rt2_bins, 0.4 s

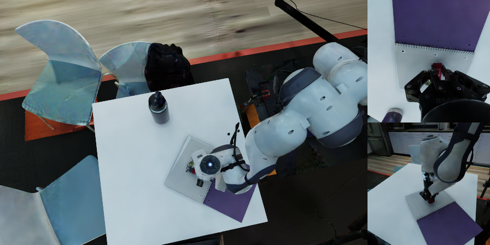R 527 187 40, 0 1 -100, 54 84 1, 27. Camera 633 247 1244, -6 -26 -96, -97 23 0

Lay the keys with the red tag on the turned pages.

0 128 128 128 128 129 127 136
